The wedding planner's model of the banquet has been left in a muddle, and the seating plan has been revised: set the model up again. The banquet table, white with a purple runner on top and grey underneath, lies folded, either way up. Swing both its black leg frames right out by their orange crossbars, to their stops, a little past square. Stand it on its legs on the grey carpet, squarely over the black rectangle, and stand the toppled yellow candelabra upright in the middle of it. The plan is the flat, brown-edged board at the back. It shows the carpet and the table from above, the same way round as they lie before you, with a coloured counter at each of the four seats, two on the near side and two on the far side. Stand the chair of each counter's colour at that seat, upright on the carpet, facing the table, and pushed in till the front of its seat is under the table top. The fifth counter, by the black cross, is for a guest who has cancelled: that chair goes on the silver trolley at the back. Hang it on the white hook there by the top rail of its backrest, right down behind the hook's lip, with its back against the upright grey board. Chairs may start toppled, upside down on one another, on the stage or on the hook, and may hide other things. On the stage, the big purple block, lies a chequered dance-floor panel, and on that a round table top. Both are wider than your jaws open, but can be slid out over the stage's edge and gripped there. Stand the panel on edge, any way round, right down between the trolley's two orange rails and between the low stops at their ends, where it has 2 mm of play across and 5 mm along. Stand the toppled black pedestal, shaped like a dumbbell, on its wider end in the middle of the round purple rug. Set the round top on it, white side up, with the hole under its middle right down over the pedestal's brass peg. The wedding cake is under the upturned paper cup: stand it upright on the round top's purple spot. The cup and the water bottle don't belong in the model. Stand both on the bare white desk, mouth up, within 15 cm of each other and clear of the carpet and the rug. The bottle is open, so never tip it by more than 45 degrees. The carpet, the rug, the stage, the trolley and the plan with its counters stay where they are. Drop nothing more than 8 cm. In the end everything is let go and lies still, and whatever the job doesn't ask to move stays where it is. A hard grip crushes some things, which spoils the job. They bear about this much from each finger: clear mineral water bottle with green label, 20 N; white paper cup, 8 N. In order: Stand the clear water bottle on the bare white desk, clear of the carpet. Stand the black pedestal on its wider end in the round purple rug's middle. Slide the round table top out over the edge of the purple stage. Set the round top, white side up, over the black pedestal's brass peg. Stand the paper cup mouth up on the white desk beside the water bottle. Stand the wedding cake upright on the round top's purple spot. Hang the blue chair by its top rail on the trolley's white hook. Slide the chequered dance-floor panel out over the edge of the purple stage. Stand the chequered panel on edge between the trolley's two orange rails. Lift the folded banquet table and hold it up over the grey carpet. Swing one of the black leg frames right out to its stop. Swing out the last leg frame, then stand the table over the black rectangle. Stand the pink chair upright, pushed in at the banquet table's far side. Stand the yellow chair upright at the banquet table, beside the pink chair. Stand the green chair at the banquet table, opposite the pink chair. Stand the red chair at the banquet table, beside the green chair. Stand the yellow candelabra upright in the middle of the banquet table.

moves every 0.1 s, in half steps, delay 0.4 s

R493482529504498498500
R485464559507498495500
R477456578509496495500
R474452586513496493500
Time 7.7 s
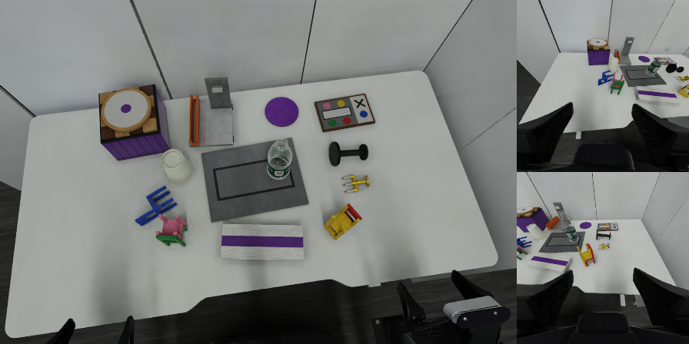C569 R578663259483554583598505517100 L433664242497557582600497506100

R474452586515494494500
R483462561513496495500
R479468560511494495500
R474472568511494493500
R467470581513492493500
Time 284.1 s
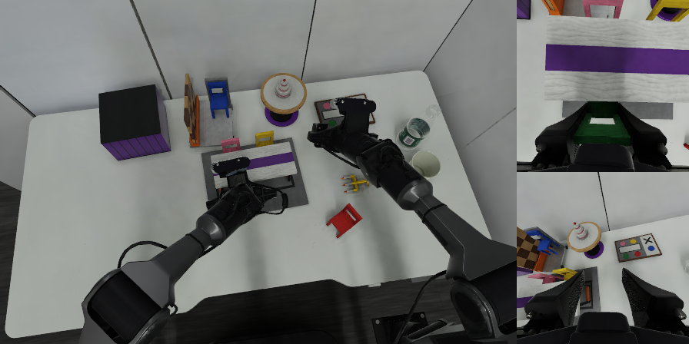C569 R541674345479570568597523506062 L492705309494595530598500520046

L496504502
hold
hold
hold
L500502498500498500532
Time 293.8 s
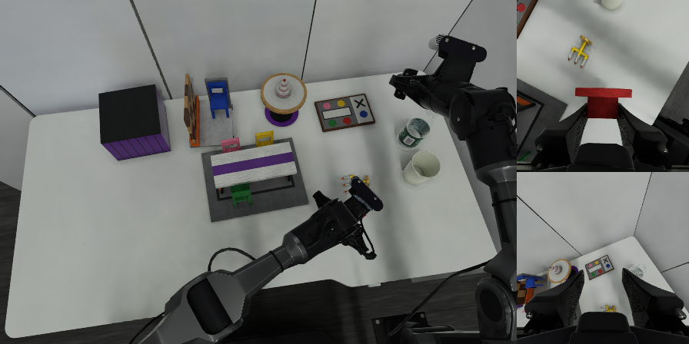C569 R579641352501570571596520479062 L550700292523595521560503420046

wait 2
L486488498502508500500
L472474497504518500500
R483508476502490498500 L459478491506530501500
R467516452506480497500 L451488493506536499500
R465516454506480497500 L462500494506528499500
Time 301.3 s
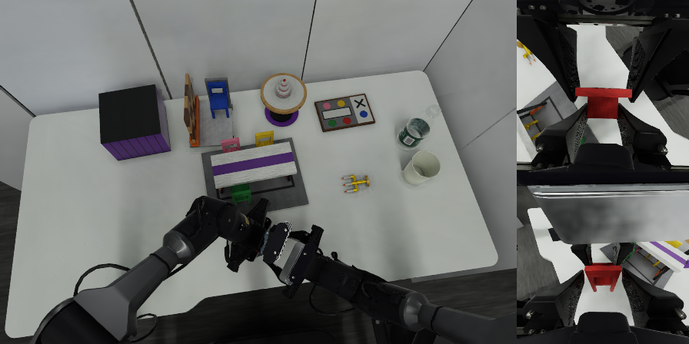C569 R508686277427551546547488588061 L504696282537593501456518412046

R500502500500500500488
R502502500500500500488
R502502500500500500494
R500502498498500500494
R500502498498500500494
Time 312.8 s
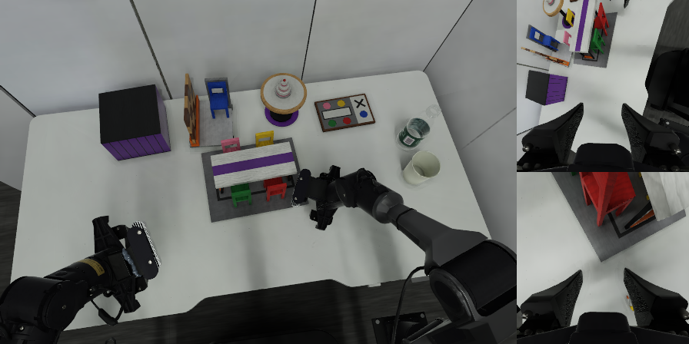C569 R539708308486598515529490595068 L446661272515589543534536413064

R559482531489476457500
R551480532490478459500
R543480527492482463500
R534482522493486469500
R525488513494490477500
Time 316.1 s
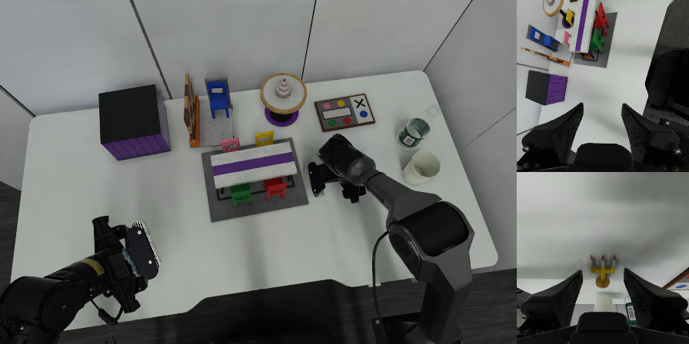C569 R565711322541591505490500599068 L446661272515589543534536413064

R504506498
R502504498
R500502500500502500495
R500502500500500500495
R500500500500500500490
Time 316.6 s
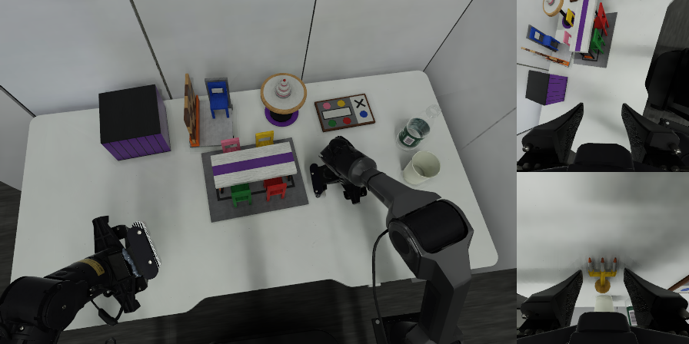C569 R567713323541591505490499600068 L446661272515589543534536413064

R500498500500500500490
R500498500500500500490
R500498500500500500490
R500500500500500500490
R500500500500500500490
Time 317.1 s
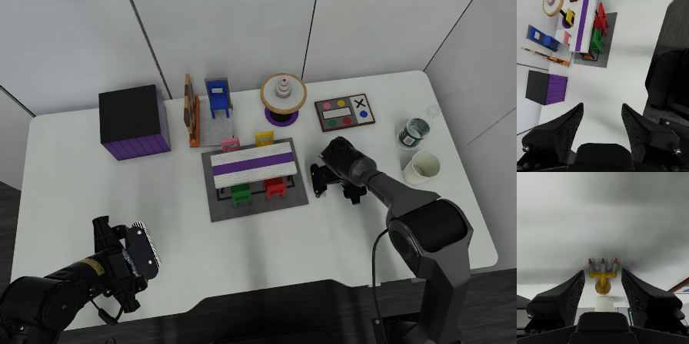C569 R567714323541591505491499600058 L446661272515589543534536413064

R500498500500500500490
R500500500500500500495
R500500500500500500495
R500486500500500500495
R500472500500500500505
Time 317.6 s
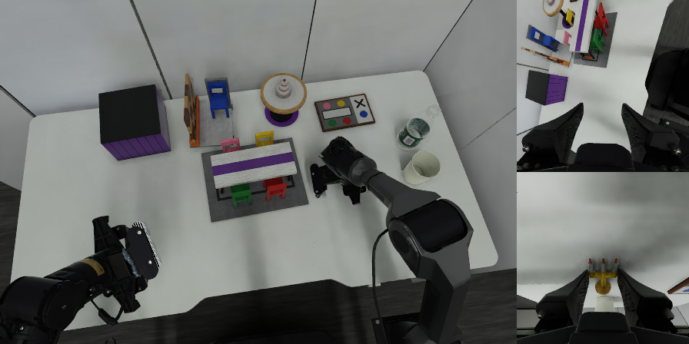C569 R567714323541591505491499600047 L446661272515589543534536413064

R500452500
R500434500
R498446502
R496466504
R496484502
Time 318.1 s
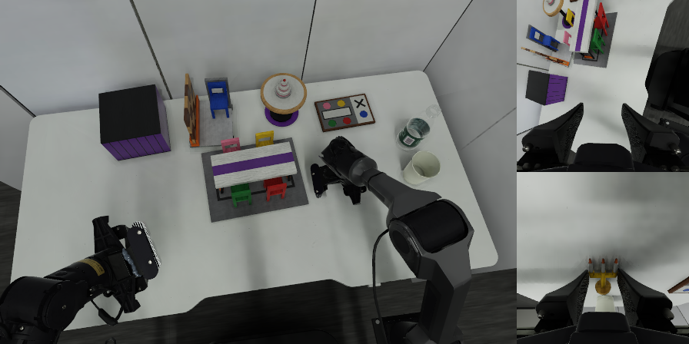C569 R567713322541591504491500600046 L446661272515589543534536413064

R496488502
R496488504
R496490504
R496490504
R498494502
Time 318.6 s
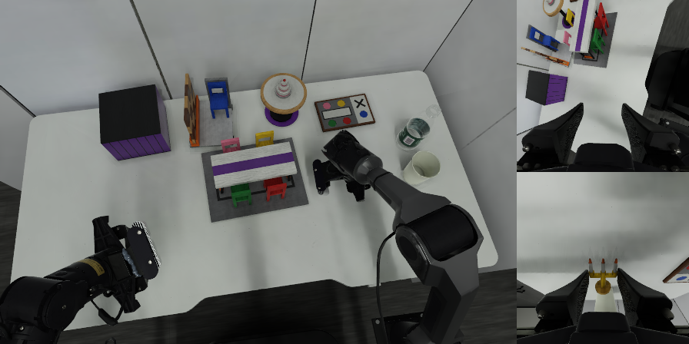C569 R568707322542591504491499600047 L446661272515589543534536413064

R500496500
hold
hold
hold
hold
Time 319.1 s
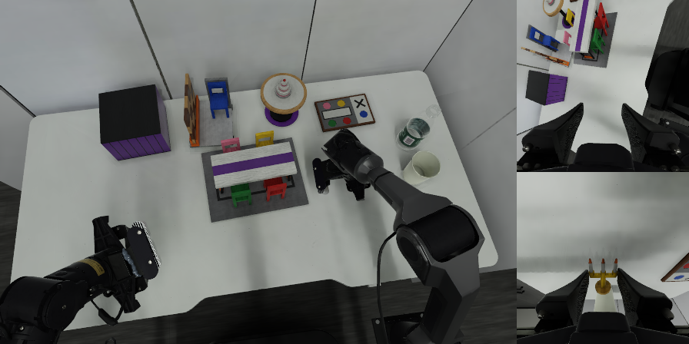C569 R567705323541591504491499600047 L446661272515589543534536413064

R499484510512502503500
R496468522523504509500
R492460533537506514500
R494464540542508517500
R491468541544508519500
R487470543544508521500
R481470544544506523500
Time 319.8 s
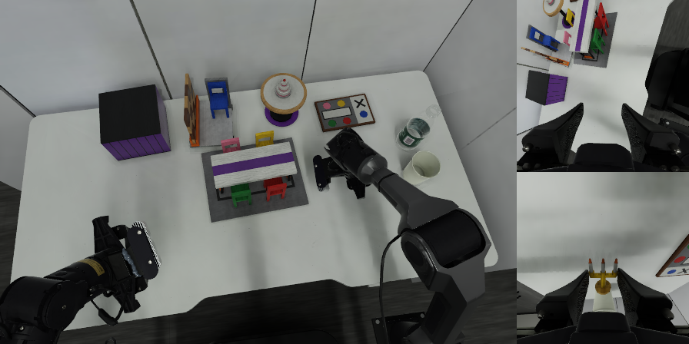C569 R566702324538592510492492599047 L446661272515589543534536413064

R477470544544506525500
R471470543543504529500
R467468541541504531500
R461468540538502534500
R455468539538500536500
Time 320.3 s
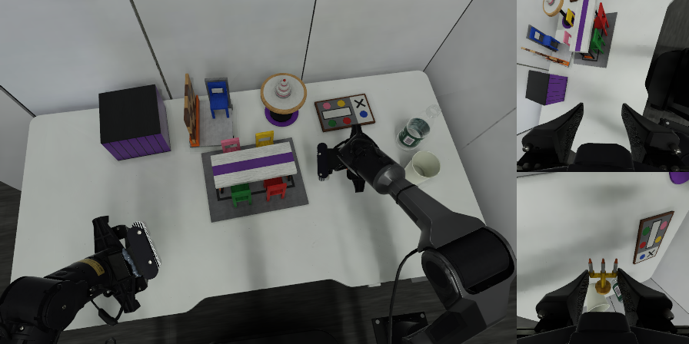C569 R564695331529590532500467594047 L446661272515589543534536413064

R450468535536498538500
R446468532534498540500
R441466528530496541500
R437466525527494543500
R432466519525490545500
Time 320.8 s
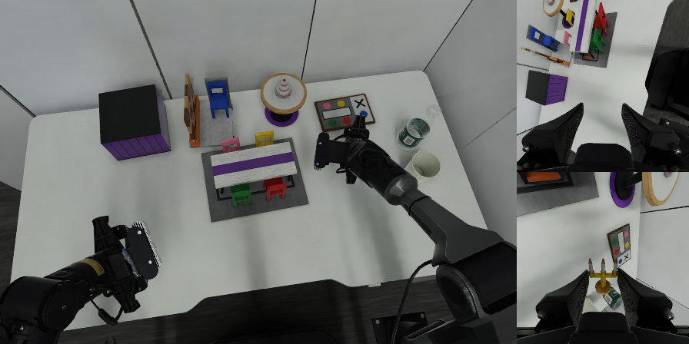C569 R557688340510582557513442581047 L446661272515589543534536413064

R428468514523488547500
R425468508519486548500
R423468502515486550500
R422470493510484551500
R423470489508482551500
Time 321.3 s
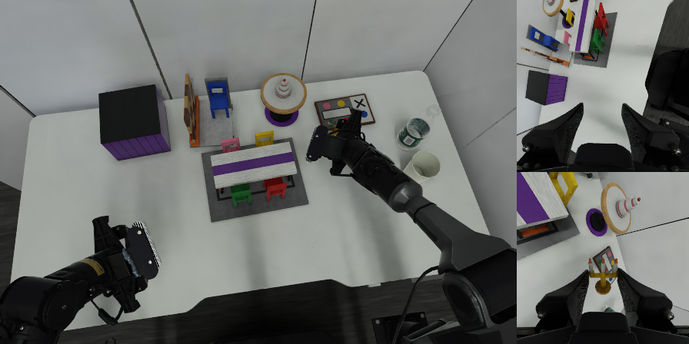C569 R546682346488569572529433569047 L446661272515589543534536413064

R421472485504482553500
R422474481500480552500
R422482475495478550500
R423492471491474547500
R425500466487474545500
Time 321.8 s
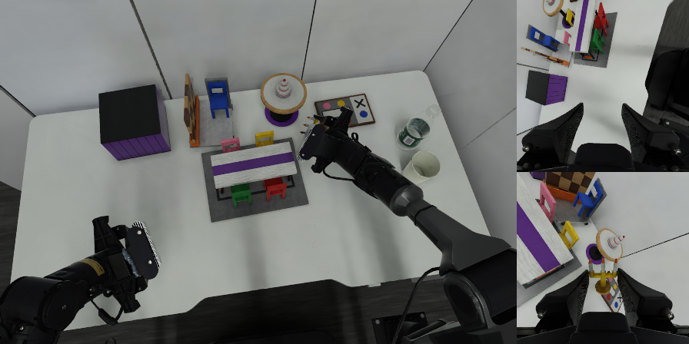C569 R533676346465556575541437566047 L446661272515589543534536413064

R426502464483472544500
R428506460479472542500
R428508458477470542500
R430510456477470542500
R432508456476470540500
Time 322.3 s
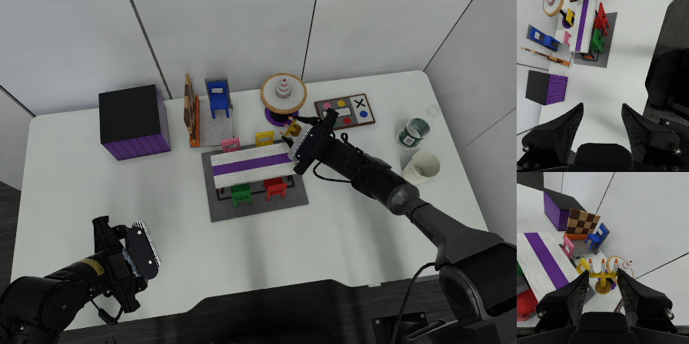C569 R517671342437540567550455574047 L446661272515589543534536413064

R438510457474470537500
R444512460474472533500
R455510467479478526500
R467514474486482521500
R474516479490486515500
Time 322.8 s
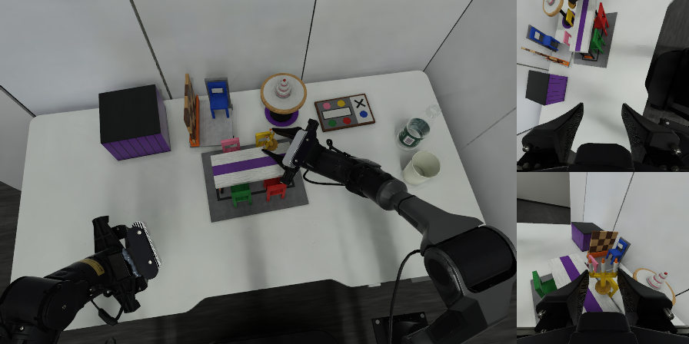C569 R505673335419531549545480587047 L446661272515589543534536413064

R478518479493488513500
R482516482493490511500
R484512484493492509500
R483512486493492509500
R483512486493492511500
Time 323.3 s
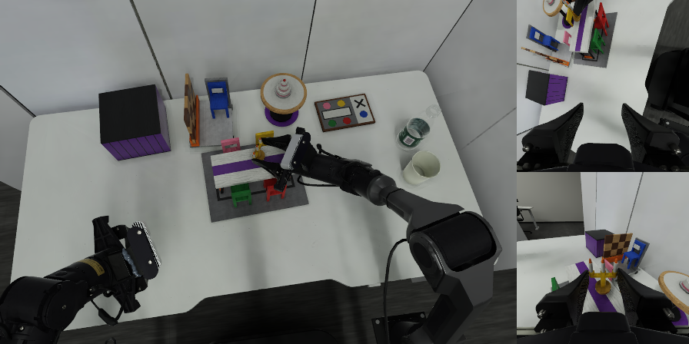C569 R500676331411525538538494592047 L446661272515589543534536413064

R483510486495492511500
R485504488497494510500
R489500491497496508500
R491500493497496506500
R491500493498496504500
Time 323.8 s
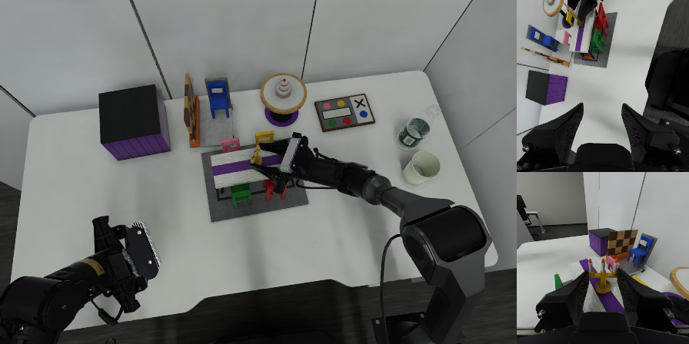C569 R499680329409524534535499594047 L446661272515589543534536413064

R491500493498496504500
R491500491498496504500
R493500493
R495500493
R494500495
R496500498
hold
